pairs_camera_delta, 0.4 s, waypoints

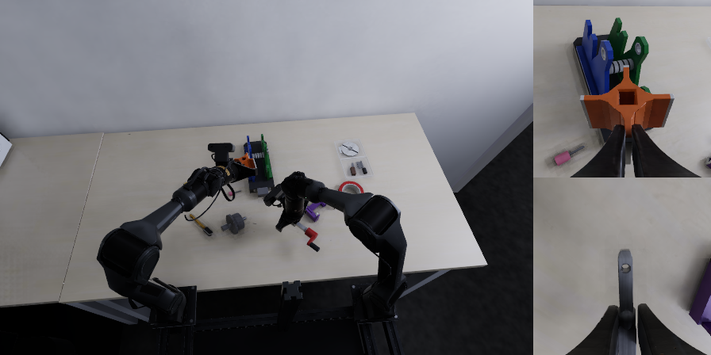R 93 147 1018, 7 58 81, 66 -64 40, 12. L -84 -33 969, 33 -21 92, 94 2 -33, 5. Camera 1005, -1 -54 -84

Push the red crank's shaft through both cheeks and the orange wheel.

R: position x=-21 y=+19 z=+31 rotation rx=-0.7 ry=-11.1 rz=-17.4 grip=-12 | L: grip=-5
